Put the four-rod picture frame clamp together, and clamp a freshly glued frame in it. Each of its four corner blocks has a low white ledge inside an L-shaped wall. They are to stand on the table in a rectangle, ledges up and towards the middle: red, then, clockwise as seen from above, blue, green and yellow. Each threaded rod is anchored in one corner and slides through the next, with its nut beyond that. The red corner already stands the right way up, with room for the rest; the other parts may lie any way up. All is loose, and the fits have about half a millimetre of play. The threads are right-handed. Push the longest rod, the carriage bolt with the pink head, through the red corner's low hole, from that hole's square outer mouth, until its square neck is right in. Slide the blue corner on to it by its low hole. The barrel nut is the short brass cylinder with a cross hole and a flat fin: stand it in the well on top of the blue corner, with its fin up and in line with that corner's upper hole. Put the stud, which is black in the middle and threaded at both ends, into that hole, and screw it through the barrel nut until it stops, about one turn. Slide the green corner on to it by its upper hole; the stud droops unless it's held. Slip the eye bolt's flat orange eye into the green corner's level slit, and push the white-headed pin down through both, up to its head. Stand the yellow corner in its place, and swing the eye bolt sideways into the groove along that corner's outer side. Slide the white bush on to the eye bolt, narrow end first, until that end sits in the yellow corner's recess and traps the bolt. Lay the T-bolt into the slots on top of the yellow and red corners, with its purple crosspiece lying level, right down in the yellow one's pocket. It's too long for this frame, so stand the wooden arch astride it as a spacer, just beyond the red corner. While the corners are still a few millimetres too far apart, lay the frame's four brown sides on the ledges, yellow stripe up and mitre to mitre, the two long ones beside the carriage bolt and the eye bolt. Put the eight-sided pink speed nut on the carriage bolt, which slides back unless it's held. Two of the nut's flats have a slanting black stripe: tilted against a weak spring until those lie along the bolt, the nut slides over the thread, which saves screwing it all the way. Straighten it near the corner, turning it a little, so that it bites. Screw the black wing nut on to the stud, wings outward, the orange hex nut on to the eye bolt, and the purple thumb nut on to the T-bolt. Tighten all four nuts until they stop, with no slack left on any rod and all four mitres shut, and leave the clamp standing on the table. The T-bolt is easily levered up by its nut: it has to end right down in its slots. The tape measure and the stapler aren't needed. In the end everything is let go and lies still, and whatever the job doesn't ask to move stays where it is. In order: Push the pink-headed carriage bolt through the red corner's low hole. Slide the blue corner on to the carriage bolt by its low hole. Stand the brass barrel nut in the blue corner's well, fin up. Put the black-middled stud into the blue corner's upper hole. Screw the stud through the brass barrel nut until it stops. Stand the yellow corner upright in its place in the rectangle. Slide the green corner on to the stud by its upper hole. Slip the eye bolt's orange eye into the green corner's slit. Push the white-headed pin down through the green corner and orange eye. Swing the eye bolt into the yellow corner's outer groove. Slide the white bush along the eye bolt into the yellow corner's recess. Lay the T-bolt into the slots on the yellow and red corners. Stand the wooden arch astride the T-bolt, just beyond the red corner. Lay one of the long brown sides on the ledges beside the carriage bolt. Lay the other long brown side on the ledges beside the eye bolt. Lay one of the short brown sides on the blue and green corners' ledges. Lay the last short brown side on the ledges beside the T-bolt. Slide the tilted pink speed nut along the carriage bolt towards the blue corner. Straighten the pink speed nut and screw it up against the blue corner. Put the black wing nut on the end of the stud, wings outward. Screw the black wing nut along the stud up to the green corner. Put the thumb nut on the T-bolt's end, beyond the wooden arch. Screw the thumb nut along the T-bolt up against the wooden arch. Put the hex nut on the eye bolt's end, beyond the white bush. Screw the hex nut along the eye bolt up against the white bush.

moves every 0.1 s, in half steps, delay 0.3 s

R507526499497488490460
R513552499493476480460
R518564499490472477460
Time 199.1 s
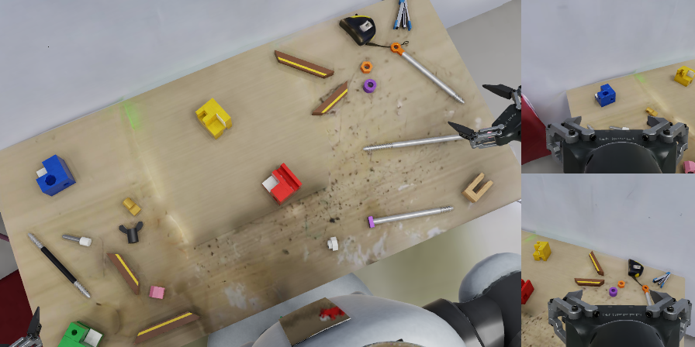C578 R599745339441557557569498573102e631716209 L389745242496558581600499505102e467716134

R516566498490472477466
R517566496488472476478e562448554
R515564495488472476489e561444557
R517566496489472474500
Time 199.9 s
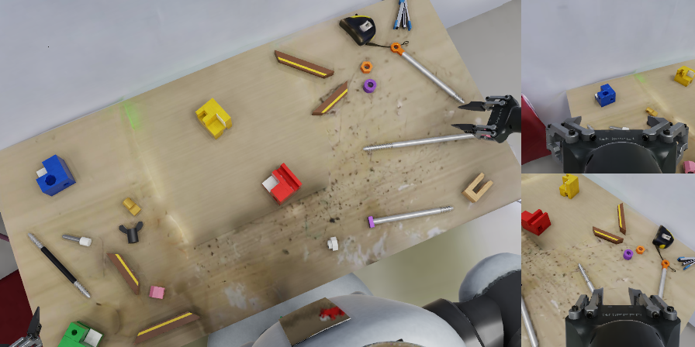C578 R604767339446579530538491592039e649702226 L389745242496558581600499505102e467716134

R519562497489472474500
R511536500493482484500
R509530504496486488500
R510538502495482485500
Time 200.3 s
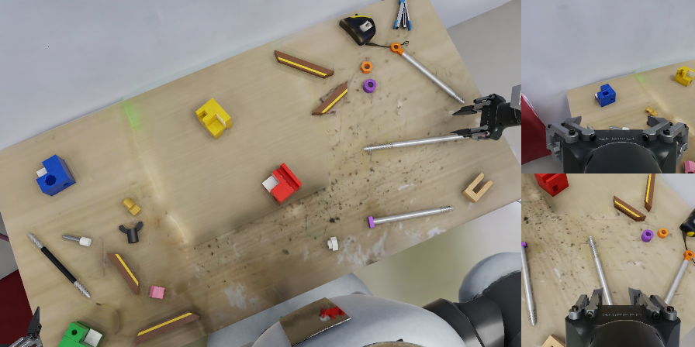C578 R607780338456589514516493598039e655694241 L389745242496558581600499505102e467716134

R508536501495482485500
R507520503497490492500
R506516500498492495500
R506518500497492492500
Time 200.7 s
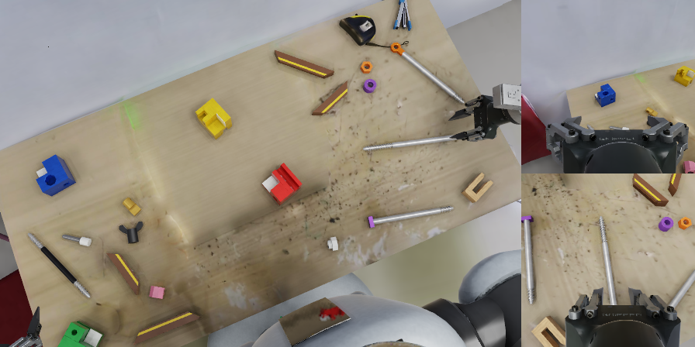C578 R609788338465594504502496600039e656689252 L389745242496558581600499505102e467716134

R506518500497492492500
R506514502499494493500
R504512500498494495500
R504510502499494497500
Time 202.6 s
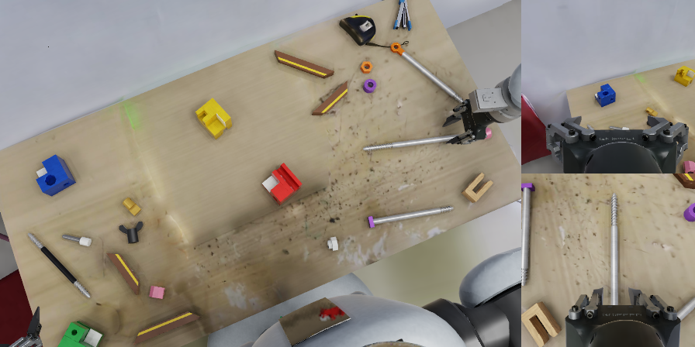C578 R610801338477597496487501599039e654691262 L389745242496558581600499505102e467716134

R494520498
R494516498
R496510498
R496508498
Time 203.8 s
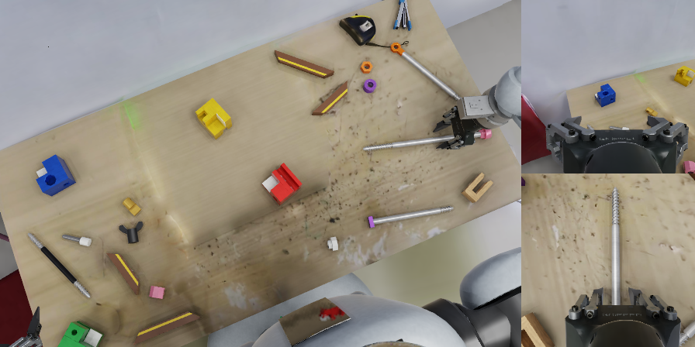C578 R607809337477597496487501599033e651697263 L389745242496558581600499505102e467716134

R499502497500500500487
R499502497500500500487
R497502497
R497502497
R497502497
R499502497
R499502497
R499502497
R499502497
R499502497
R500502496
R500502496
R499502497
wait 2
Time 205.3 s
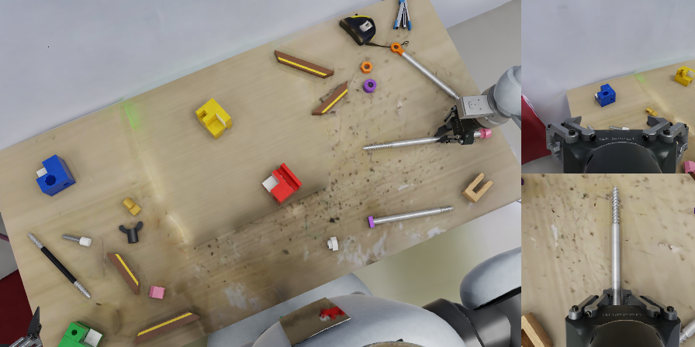C578 R608809338477597497487500599013e651697263 L389745242496558581600499505102e467716134

R498476495 L525508512500506500490
R497452492 L551518528497510501490
R501454503 L545514523497508501493
R490464504506494502490 L545514523500510500500e502484486
R478468500508492507490 L553522528497512501500e500484485
R474464505510490508490 L564526533496514500500
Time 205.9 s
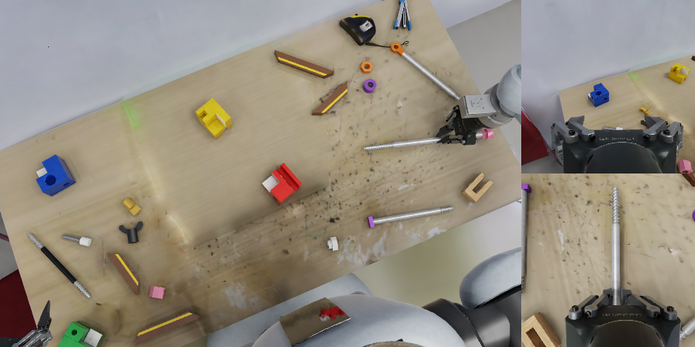C578 R607804336477597496488501599013e652694262 L395747246500559581600499501093e468716134

R485476505507494505490 L541512521500508500500
R478486506511492505490 L539514520500508500500
R467492506515488506490 L552522526497512501500
R458494502516484509490 L564524533497514501500
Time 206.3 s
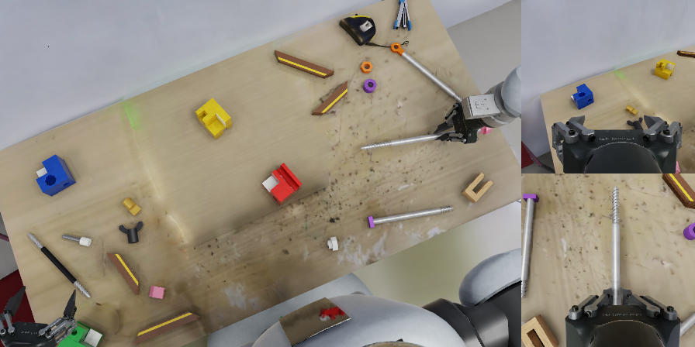C578 R603799336473596499483496598013e655690260 L405751251506560580600500493092e468715132

R473496502510490506490 L540514523499508502500
R474496505510492506490 L540514523500508500500e493492495
R466494510516488509490 L551520528497512501500e489494495
R459496505518486509490 L565524531497514501500
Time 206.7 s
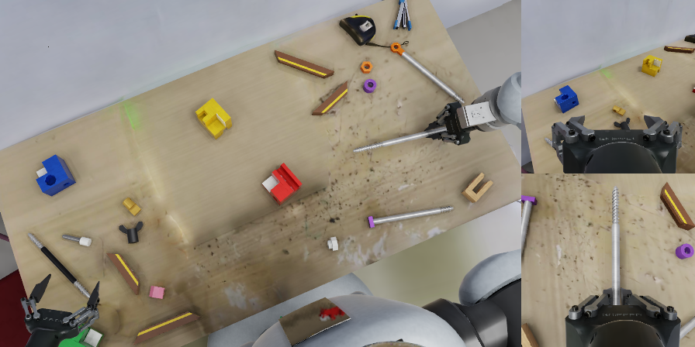C578 R598798337469595506476486596013e655689258 L414755255510561579599500487092e469715132

R473498502511492505490 L541512521500508500500
R472496504510492506490 L541514521500510500500
R466496510516488509490 L551522528499512502500
R461498506516488509490 L562522534497514501500
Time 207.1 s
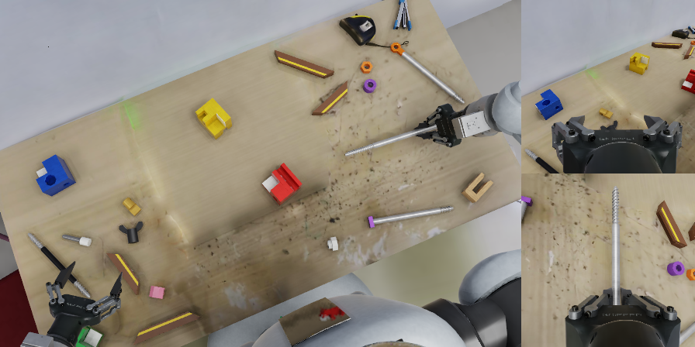C578 R592797339463592513470475592013e655690255 L424759261516562577598501480092e468714132

R473498502509492504490 L540512523498508499500
R473498502511492505490 L538512522500508500500
R464496509516488509490e493518484 L551522528499512502500
R457498504516486509490 L562524532497514501500
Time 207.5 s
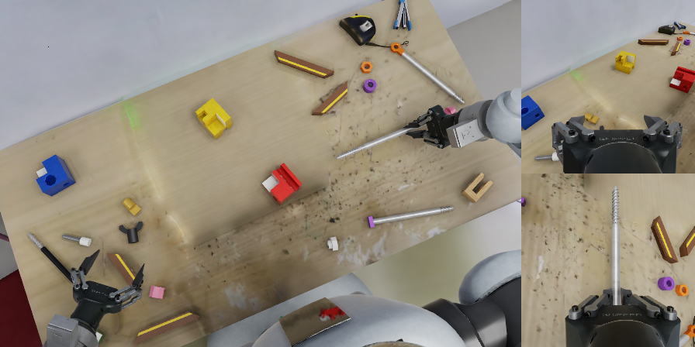C578 R585798339458589519464465586013e655693252 L434763266522563574596501472092e466716134

R474496506510492506490 L539514520498508499500
R473496508512492507490 L539514520500508500500
R467498512517490507490 L551522528499512502500
R461502506516488509490 L562524532497514501500
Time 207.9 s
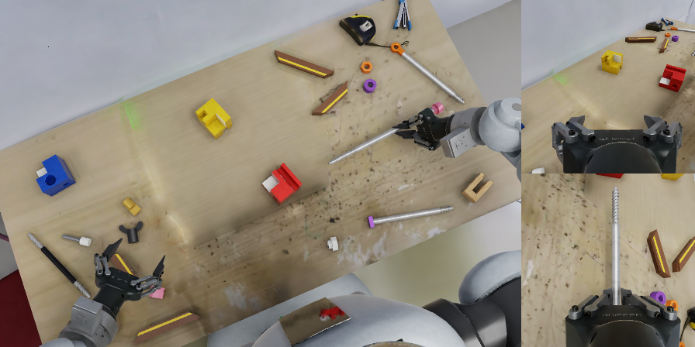C578 R579798340452585524460455580013e654696250 L444767271527564572594501465092e463718136

R475500507510492506490 L537516521498508499500
R477508508511494505490 L537516520498508499500
R469514513517490507490 L550524527497512501500
R460520507518488509490 L561526531497514501500
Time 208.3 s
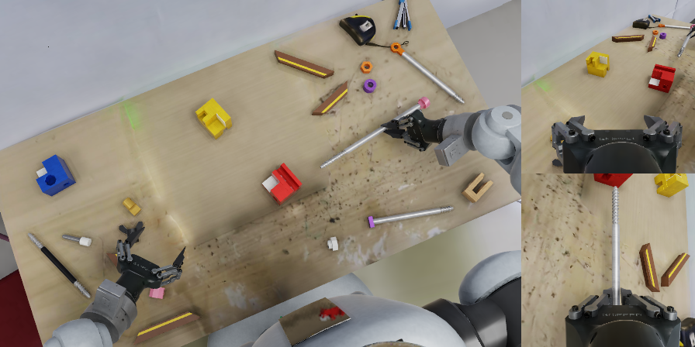C578 R572798341446579528457445571013e652699249 L454771277532565569591501458092e461721140

R477514508511494505490 L535518519499508502500
R481516505507496503490 L537518520500508500500
R474522511513494505490 L550524527497510501500
R467530506513494505490 L561526531497512501500
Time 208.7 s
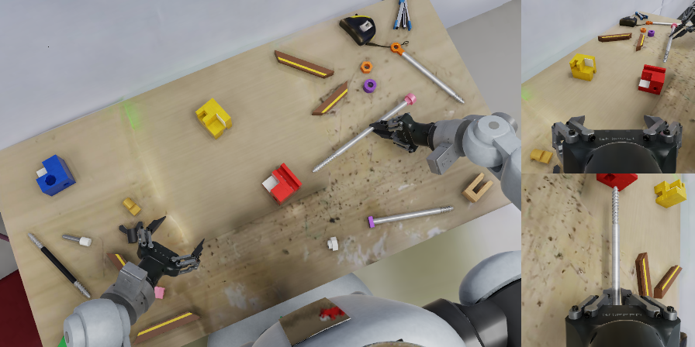C578 R566801342441574533454436562013e649704248 L463775282536566566587501451092e458724146

R481520505507496503490 L539516520498508499500
R493502506 L537518520498508499500e513522531
R501496507 L550526527497512501500e516528541
R500496506 L565526531498514499500
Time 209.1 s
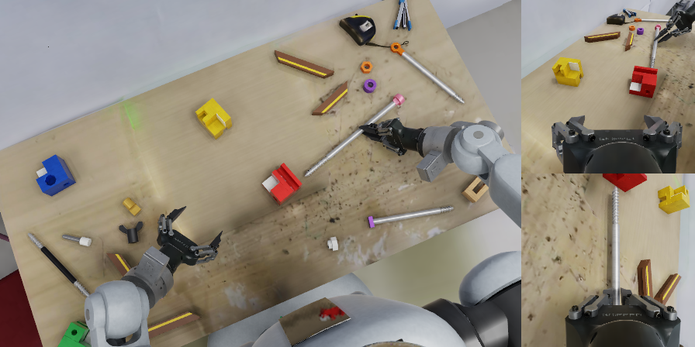C578 R561807343437569536454430555013e646709247 L473779287540567562583501445092e457728152

R502496505 L538518518498508499500
R502496505 L538520518498508499500
R500496504 L550526527497510501500
R500496504 L563528530496512498500e516524552
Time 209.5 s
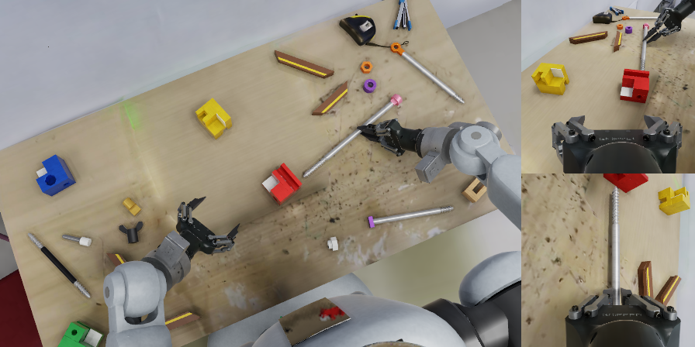C578 R560807343437569536454430554013e645709247 L483784292545568558579501439092e458733159

R502496505 L540518519498508499500e515516532
R502496505 L540518519498508499500
R500496504 L547522523497512501500
R500496504 L550522525497512501500
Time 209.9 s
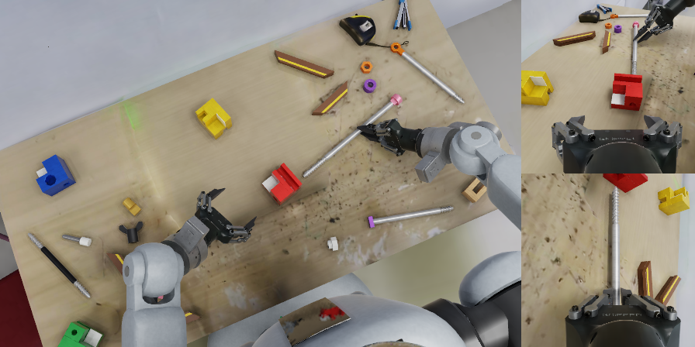C578 R560807343437569536454430554013e645709247 L492788297548569554574500433092e459736167

R502496505 L539520520497508501500
R502496505 L535516514498506499500
R500496504 L528512511498506499500
R500496504 L522510509
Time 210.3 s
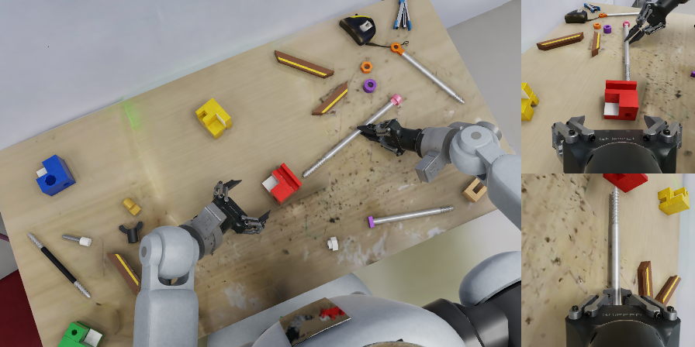C578 R560807343437569536454430554013e645709247 L501792302552570550569500428092e460739175

R502496505 L518506509499504502500
R502496505 L515506506
R500496504 L512504507
R500496504 L511506505498502499500
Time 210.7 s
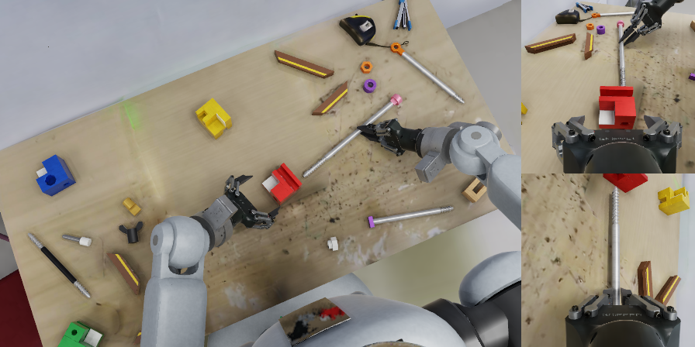C578 R560807343437569536454430554013e645709247 L506794304553570547567499426092e461740179

R502496505 L509504504
R502496505 L509504504
R500496504 L511504505500502500500
R500496504 L507502505e488500508
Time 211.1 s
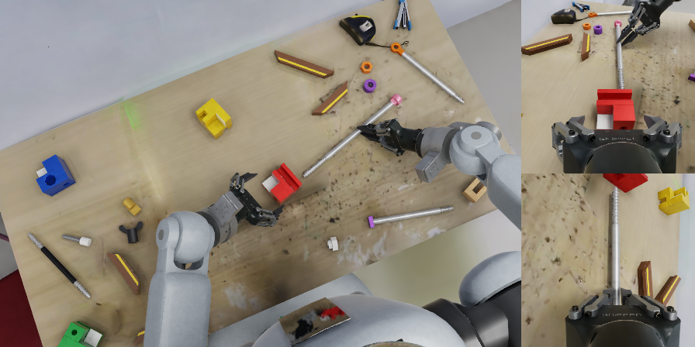C578 R560807343437569536454430554013e645709247 L508795306554571546566499425092e461741181

R502496505 Le488498504
R502496505 L499504497
R500496504
R500496504
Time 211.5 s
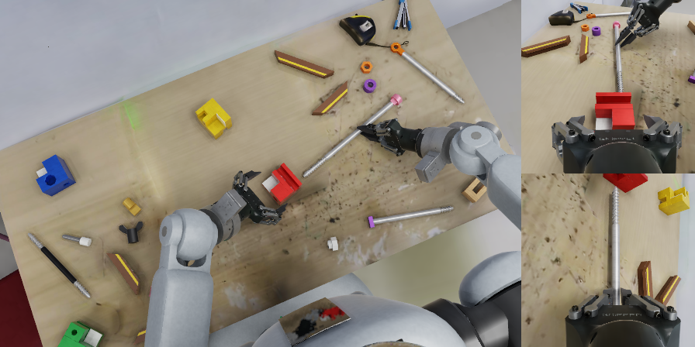C578 R560807343437569536454430554013e645709247 L510795306554571546565499424092e461741183

R502496505
R502496505
R502496505
R500496504
R500496504
R502496505
R502496505
R500496504
R500496504
R500496504 L510512508
R500496504 L518522514
R500496504 L520522515
R500496504 L513516512
L511512511
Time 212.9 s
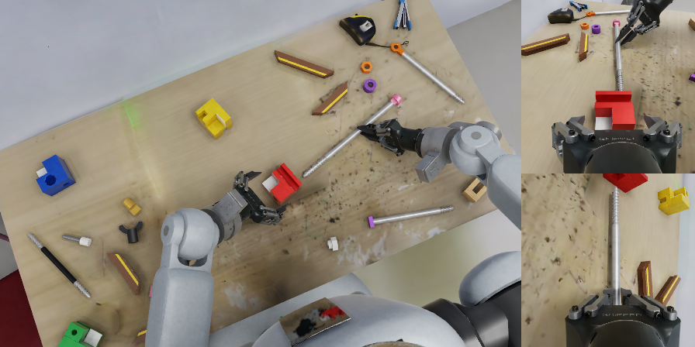C578 R560807343437569536454430554013e645709247 L511797307554571545565499424092e461741183

L511510511e490500513
L509508510e488500514
L503508508
L506506507
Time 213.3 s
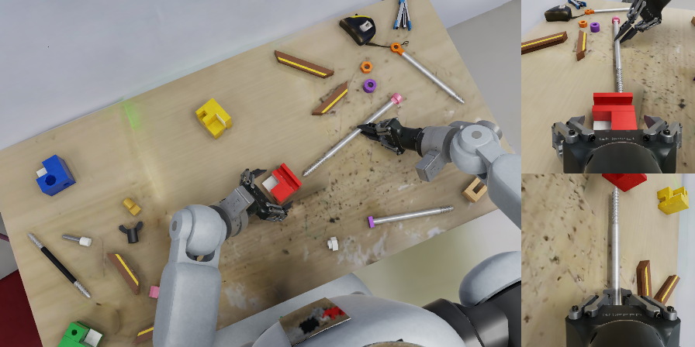C578 R560806344437569536454429554013e645709247 L514800309554571545565499424092e463741185

L508504507
L507504509
L507504509e489500511
L504500506500500500460e488498508
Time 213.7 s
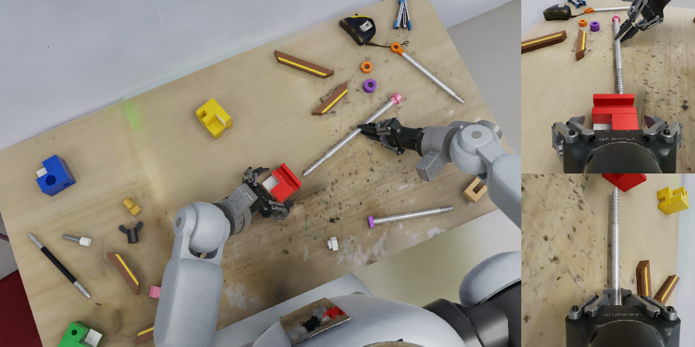C578 R560806344437569536454429554013e645709247 L515802310554571545565499424092e461741187

L499502502499500502460
L499500502500500500460
L500500500500500500460
L500500500500500500460
